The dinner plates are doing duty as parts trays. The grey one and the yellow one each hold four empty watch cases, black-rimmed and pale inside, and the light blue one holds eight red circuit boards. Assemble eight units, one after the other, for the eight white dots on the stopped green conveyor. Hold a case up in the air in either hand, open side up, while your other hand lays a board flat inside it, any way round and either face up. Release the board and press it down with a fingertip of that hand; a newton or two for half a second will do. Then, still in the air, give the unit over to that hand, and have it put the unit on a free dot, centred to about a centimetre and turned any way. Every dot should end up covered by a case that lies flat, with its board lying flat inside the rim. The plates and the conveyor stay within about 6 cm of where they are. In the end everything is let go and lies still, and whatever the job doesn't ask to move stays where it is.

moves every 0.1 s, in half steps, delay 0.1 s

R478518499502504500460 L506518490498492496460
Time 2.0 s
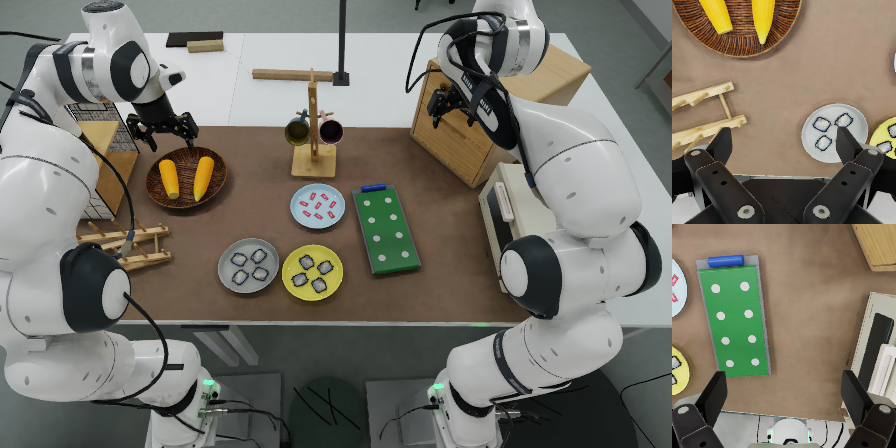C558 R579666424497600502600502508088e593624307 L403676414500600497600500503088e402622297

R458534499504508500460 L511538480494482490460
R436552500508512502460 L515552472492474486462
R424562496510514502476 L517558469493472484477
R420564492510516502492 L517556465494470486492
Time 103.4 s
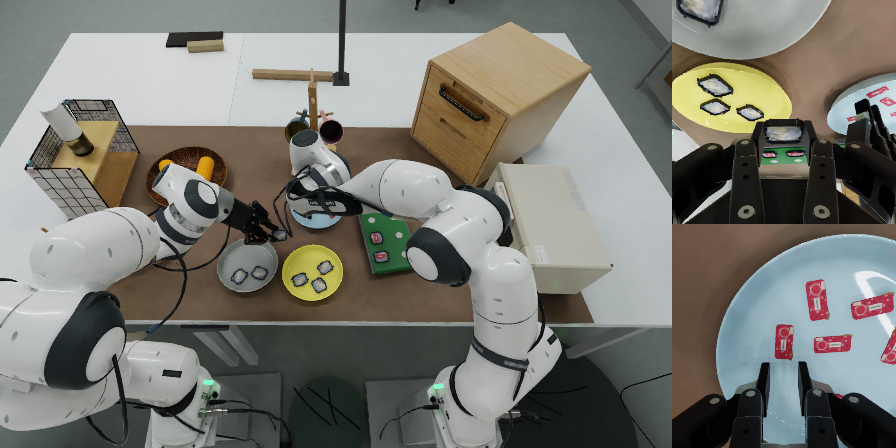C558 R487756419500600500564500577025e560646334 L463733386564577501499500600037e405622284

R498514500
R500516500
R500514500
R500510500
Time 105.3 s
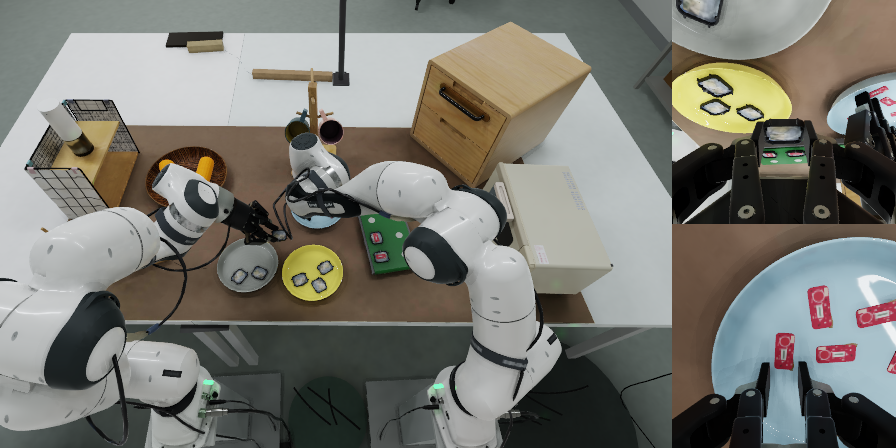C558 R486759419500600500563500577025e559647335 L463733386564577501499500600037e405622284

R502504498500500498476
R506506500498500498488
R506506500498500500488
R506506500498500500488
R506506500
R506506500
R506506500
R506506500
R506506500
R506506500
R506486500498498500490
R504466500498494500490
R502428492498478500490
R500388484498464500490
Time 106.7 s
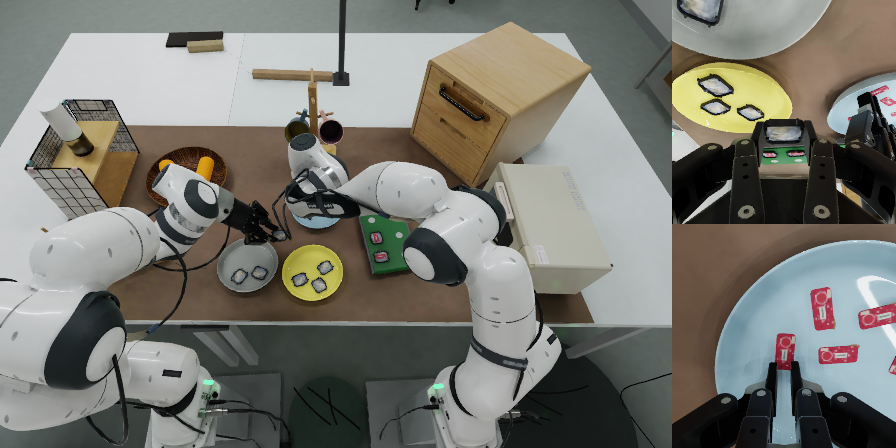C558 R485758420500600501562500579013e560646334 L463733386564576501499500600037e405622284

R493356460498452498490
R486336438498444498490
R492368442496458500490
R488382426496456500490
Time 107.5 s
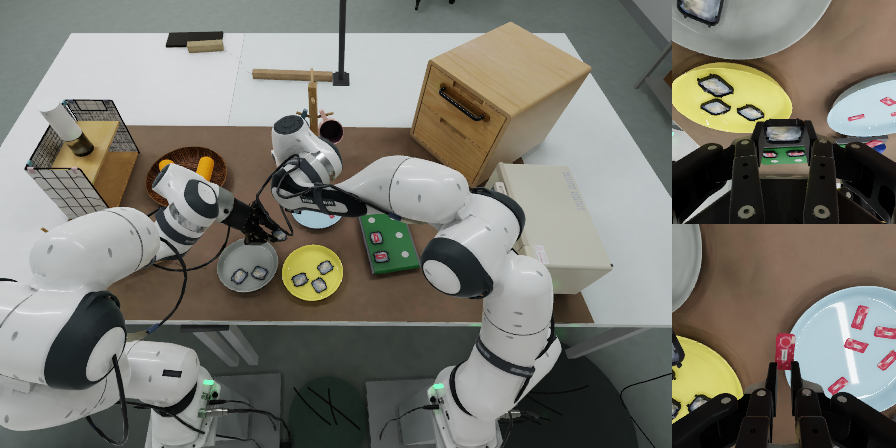C558 R477733406499600501526500597013e563638325 L463733386564576501499500600037e405622284

R487450400498458498490
R489462410498464498490
R492472422498470496490
R498476440500476498490
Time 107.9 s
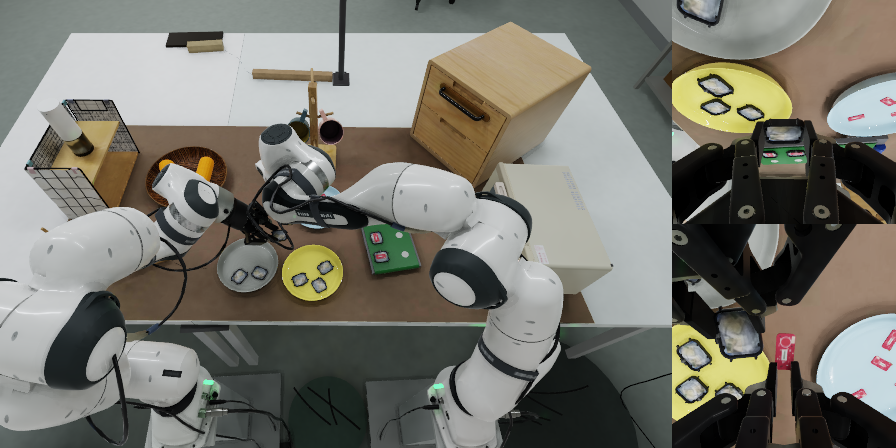C558 R472729394499600500508500600013e564635320 L463733386564576501499500600037e405622284

R499482454500484498490
R497488462500488500490
R493492468500490500490 L504496500
R493492472500492500490 L504496502
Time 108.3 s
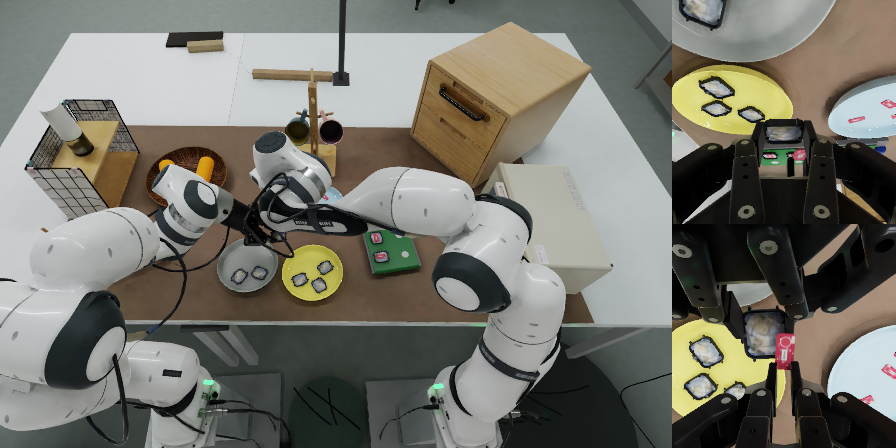C558 R470730390501600500503500600013e564634319 L462734385564577500499500600037e405622284

R493490474498492502490 L504494502
R493488474498494502490 L504492504
R493488476498494502490 L504492504
R493488476498494502490 L504492504
R493488476498494502490 L504492504
R495488476498494502490 L506492504
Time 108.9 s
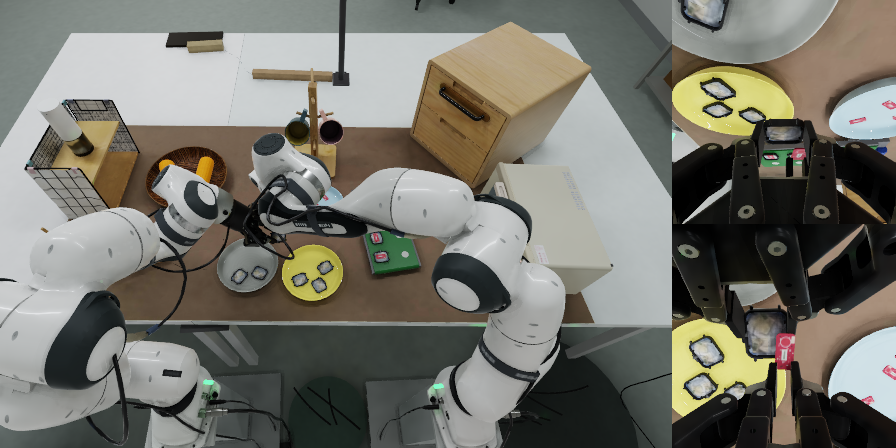C558 R470730389501600500502500600013e564634319 L462734385564577500499500600037e405622284

R495494478 L506492504
R493502480 L506494504
R493506482 L506494504
R493510482 L506494504
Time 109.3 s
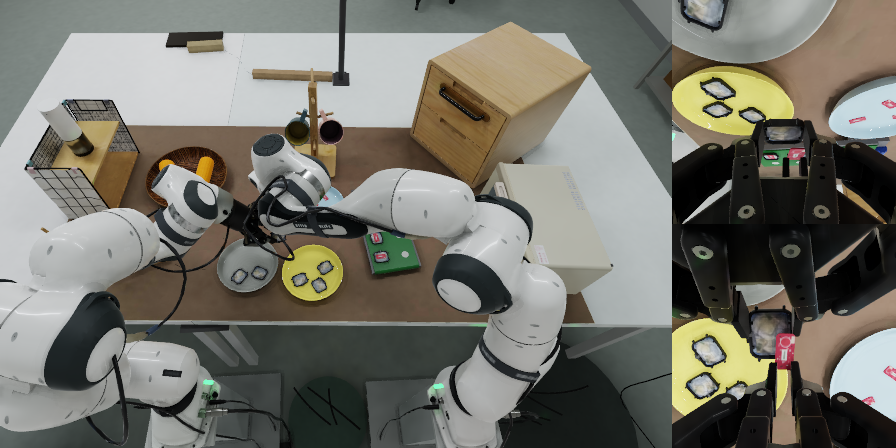C558 R470730388501600501501499600013e564634318 L462734385564577500500500600037e405622284

R493516482 L506494504
R493516482 L506494504
R493516482 L506494504
R493516482 L506494504
R493516482 L506494504
R493516482 L506494504
R493516482 L506494504
R493516482 L506496504
R493516482 L506496504
R493516482 L504496502
R493516482 L504496502
R493516482 L504496502
R493516482 L504496502
R493516482 L504496502
R502498486 L504496502
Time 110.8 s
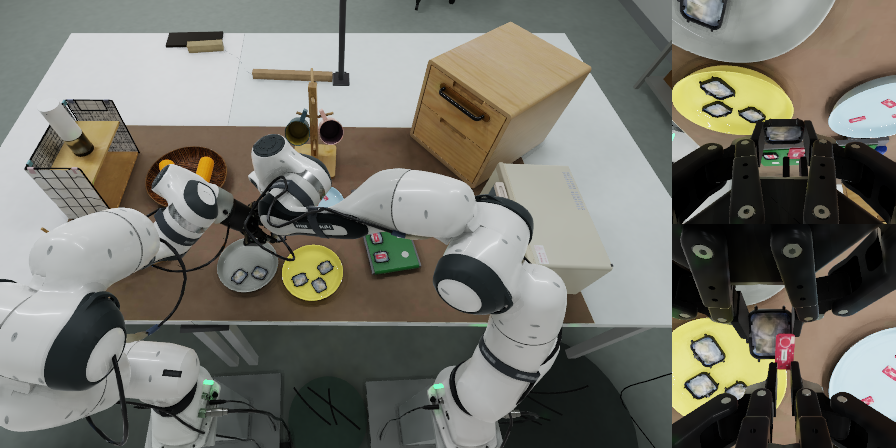C558 R470730388501600501500499600013e564634318 L463732386565576501500499600037e405622284

R516472502 L492514490
R518470501 L486518490
R514468494 L486520490
R514472492 L486520488
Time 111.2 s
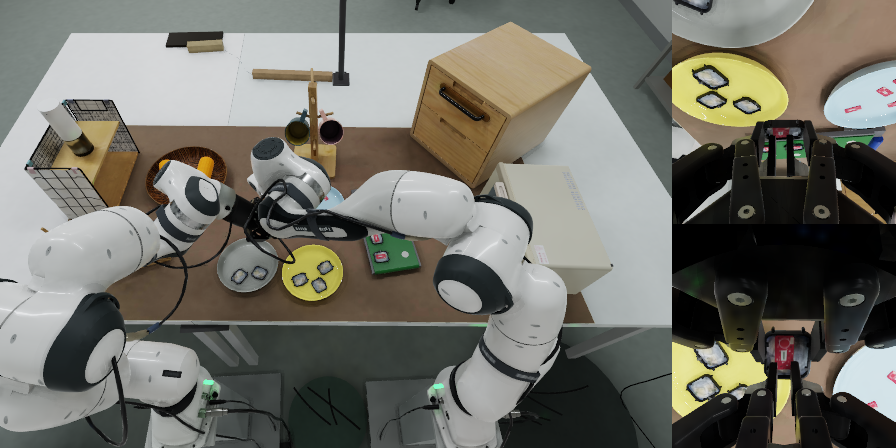C558 R470731387501600501499499600013e564634318 L465730387565576501500499600037e405622284

R514472494 L486520488
R516474496 L486518490
R516474498 L488514494
R518474499 L490508498
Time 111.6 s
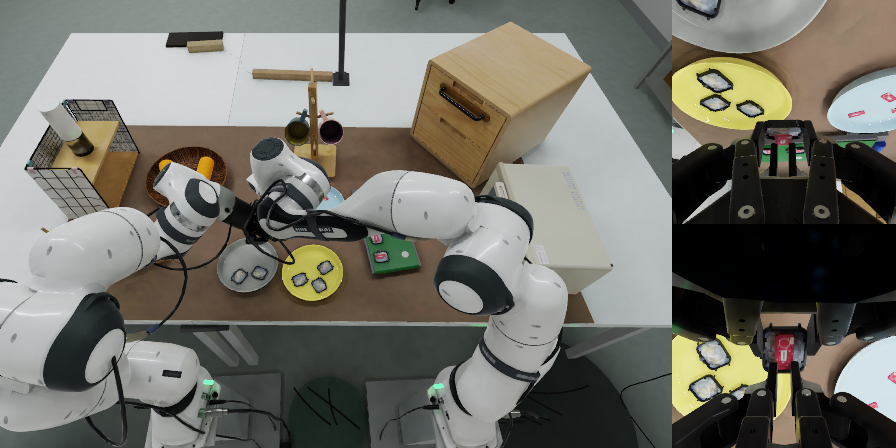C558 R469730386501600501499499600013e565634317 L464732385565576500499500600037e405622284

R518474499 L494504502
R514484498 L496502502
R506496498
R498508496
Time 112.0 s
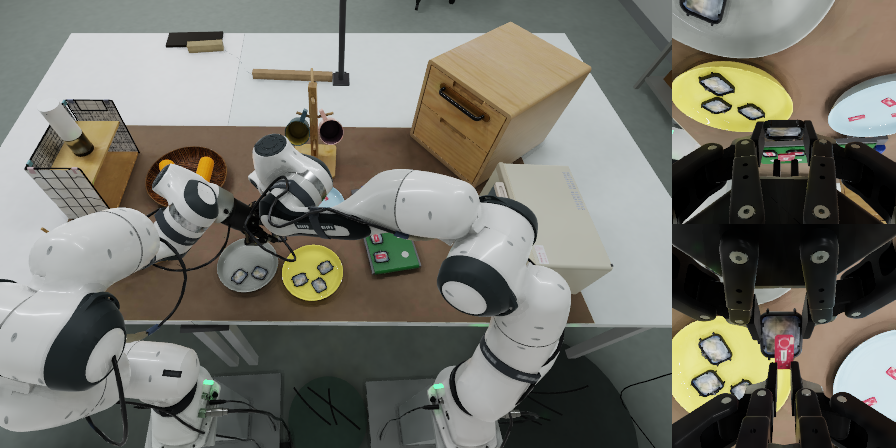C558 R470728387500600500499500600013e566633317 L463733385565576500499501600037e405622284

R492518496
R490522498
R490524502
R488524506
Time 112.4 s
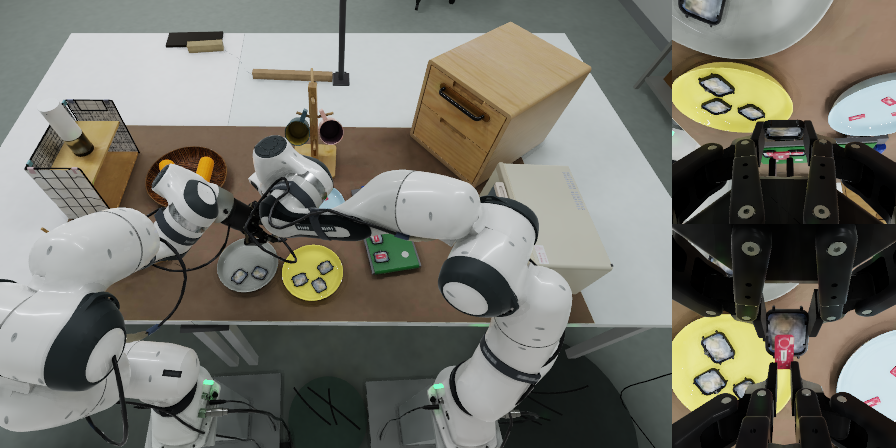C558 R471729385501600499499501600013e566633317 L463733385565576500499500600037e405622284

R488520508
R486516510
R486512510
R484510509
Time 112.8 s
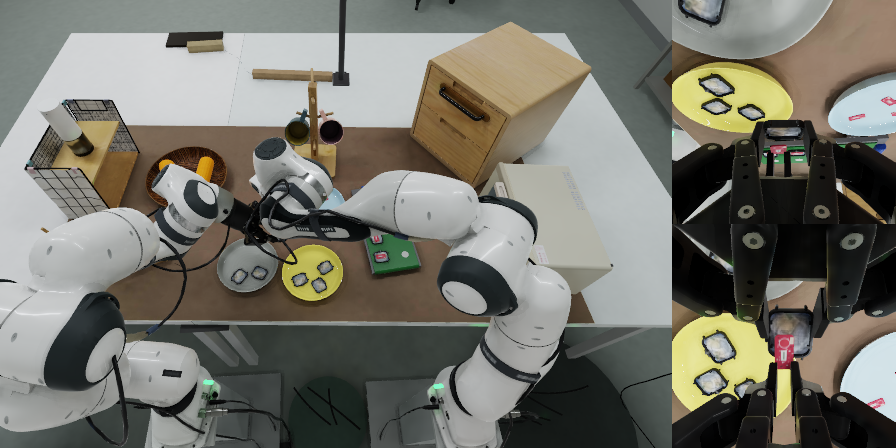C558 R471730385501600499499501600013e565633317 L463733385565576500499500600037e405622284

R484510509
R486510510
R488508508
R492502508
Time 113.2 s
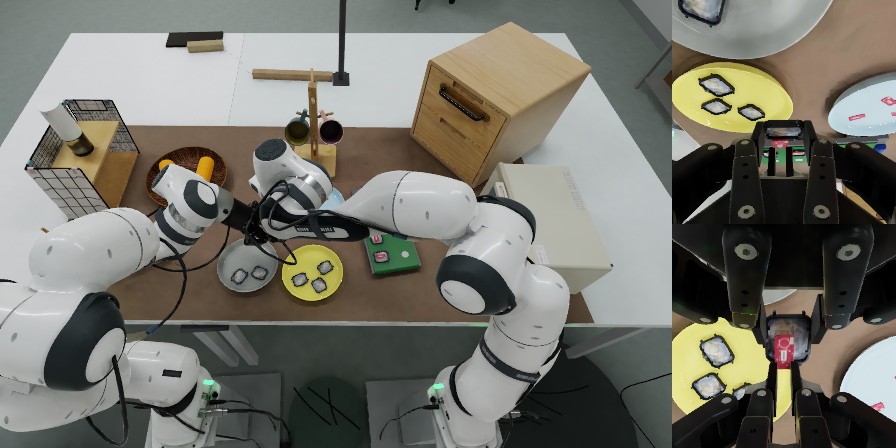C558 R470732385500600499499501600013e565633317 L463733385565576500499500600037e405622284

R494498506
R496496506
R498496504
hold
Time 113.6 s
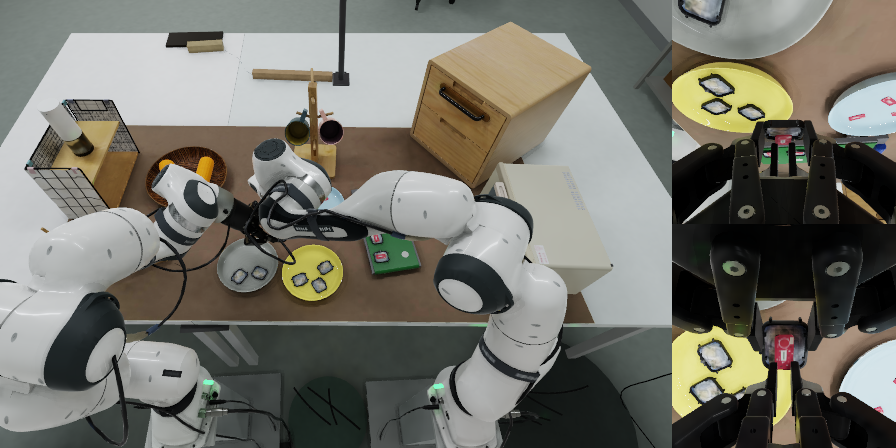C558 R469732386499600499499501600013e565634318 L463733385565576500499500600037e405622284

hold
R504500500
R504500498
R504500498
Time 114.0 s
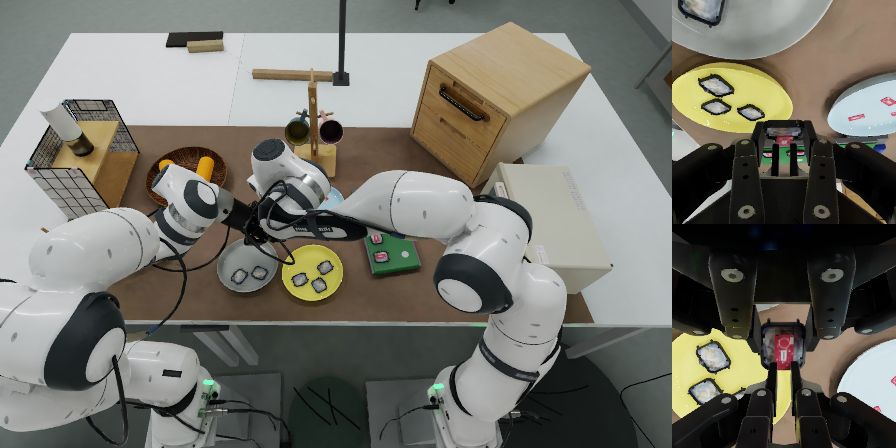C558 R469732386500600500499500600013e564634318 L463733386564576501499500600037e405622284

R504500498
R504500498
R504500498
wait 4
R500498500500500500540
R500498500500500500540
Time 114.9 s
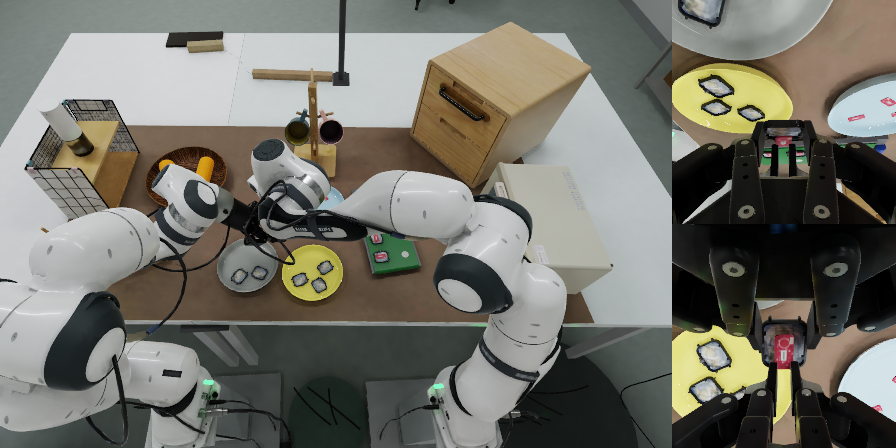C558 R469732386500600500499500600013e564634318 L463733386564576501499500600037e405622284

R500498500500500500540
R500498500500500500527
R500500500500500500515
hold
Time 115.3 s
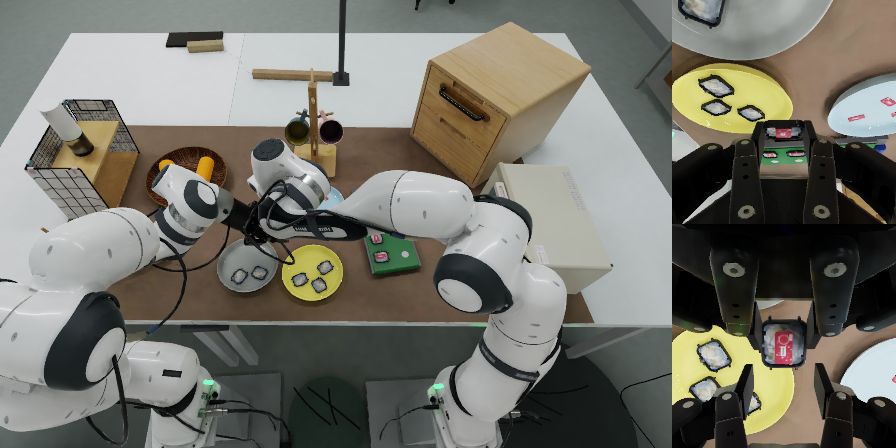C558 R469732386500600500499500600052e564634318 L463733386564576501499500600037e405622284

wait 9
R503498518
R507496536
R505494548
R498494552
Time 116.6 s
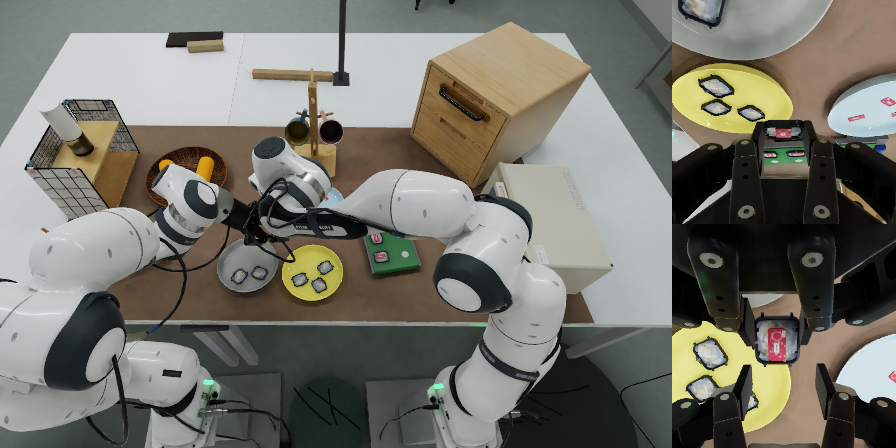C558 R470731389501600500501500600053e564635319 L463733386564576501499500600037e405622284

R483500535
R471504519
R470506509
R476506503
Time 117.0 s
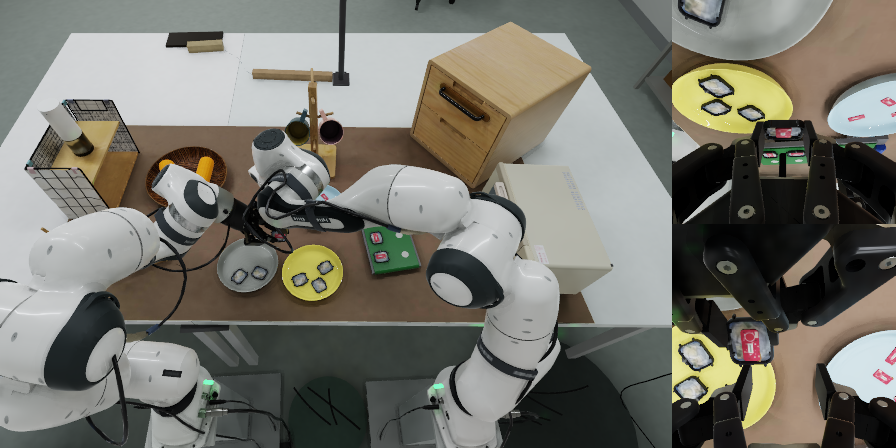C558 R469731393501600500501500600053e563636321 L463733386564576501499500600037e405622284

R484502502
R490500502
R494498502
R494500502
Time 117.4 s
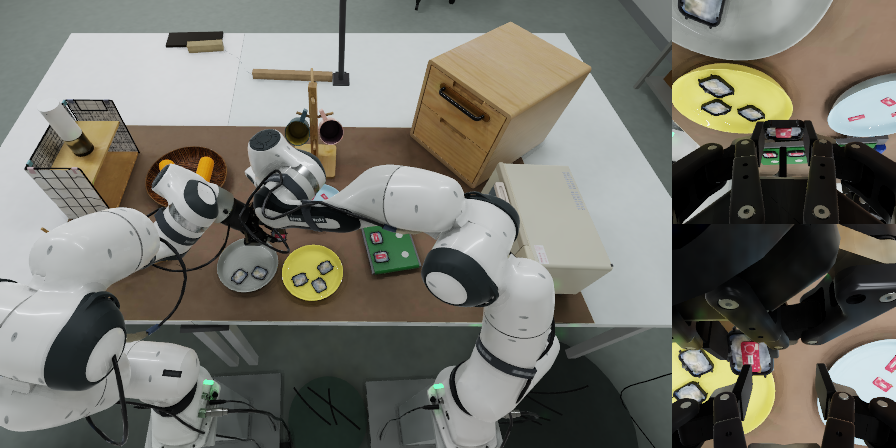C558 R467731393501600500501500600053e561638322 L463733386564576501499500600037e405622284

R494500502
R494506502
R496510500
R498514500
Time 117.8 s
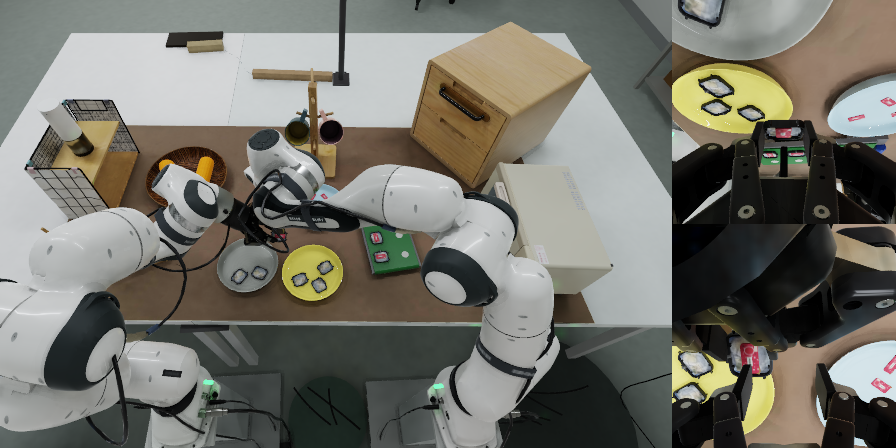C558 R466731393501600500500500600053e561638323 L463733386564576501499500600037e405622284

R500514502
R500514502
R498514502
R498510502
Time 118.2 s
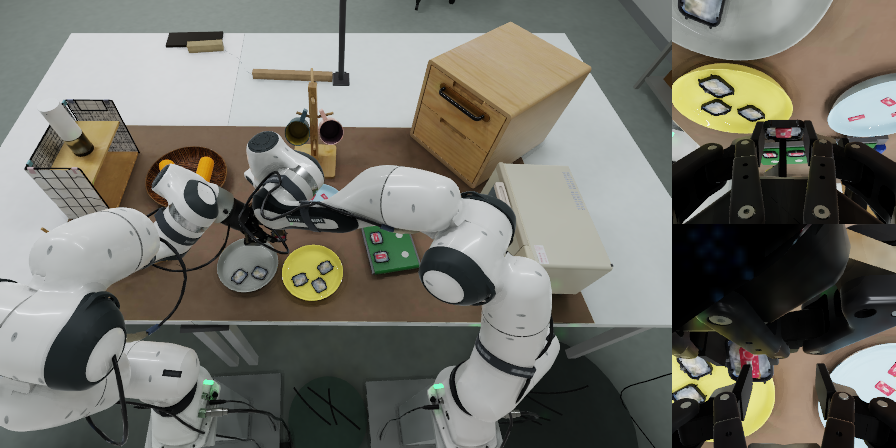C558 R467733393502600499500501600053e560638323 L463733386564576501499500600037e405622284

R498506504
R492506504
R488506504
R488506504
R488506504
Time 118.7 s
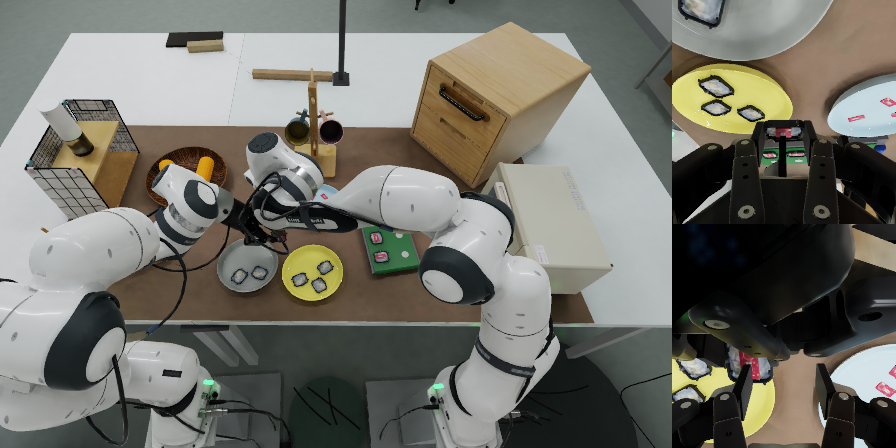C558 R467734393502600499500501600053e560639323 L463733386564577501499500600037e405622284

R490506502
R492506502
R494506502
R494506502
R494506502
R494506502
R494506502
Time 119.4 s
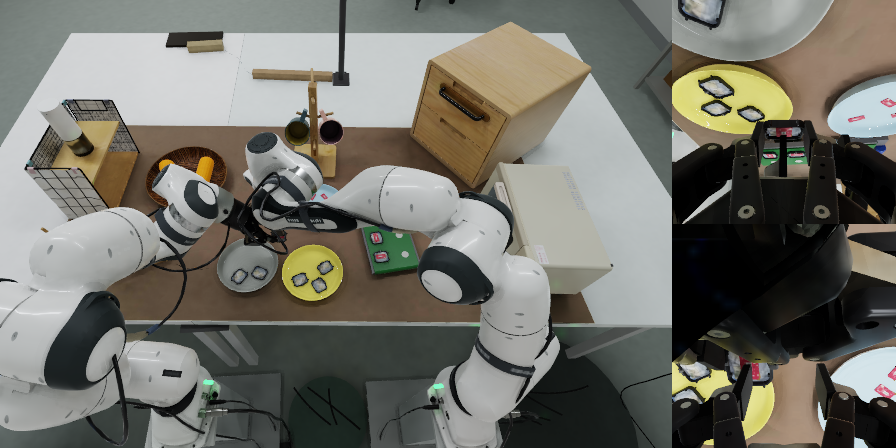C558 R466734393501600499499501600053e560639324 L462733386564577500499500600037e405622284

R498506502 L502496500
R500504502 L502496500
R500504500 L504496500
R502504500 L504496500
